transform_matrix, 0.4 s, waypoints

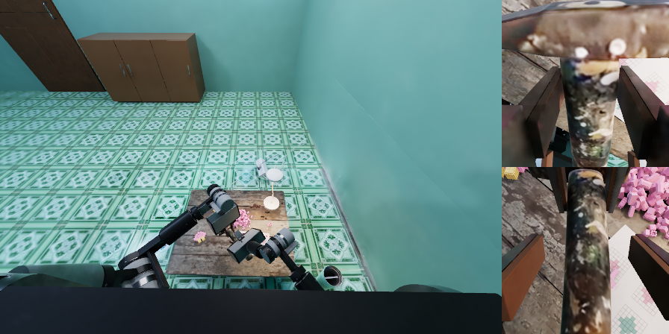R 441 69 118, 46 41 -79, 67 -75 -1, 50. L 479 104 99, -17 -15 -97, 67 -74 0, 29. Base. Camera 133 0 940, 69 0 -73, 1 -100 0
right matrix: 0.589 0.667 0.456 0.441 0.523 -0.745 0.414 0.069 0.616 -0.005 -0.788 0.118; gripper: 0.050
left matrix: 0.721 0.672 -0.170 0.479 0.654 -0.741 -0.152 0.104 -0.228 -0.002 -0.974 0.099; gripper: 0.029
base: 0.000 0.000 0.000

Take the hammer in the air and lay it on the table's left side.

right matrix: 0.585 0.669 0.458 0.432 0.527 -0.743 0.413 0.060 0.617 0.000 -0.787 0.135; gripper: 0.020
left matrix: 0.722 0.671 -0.171 0.479 0.653 -0.742 -0.151 0.104 -0.228 -0.002 -0.974 0.099; gripper: 0.000
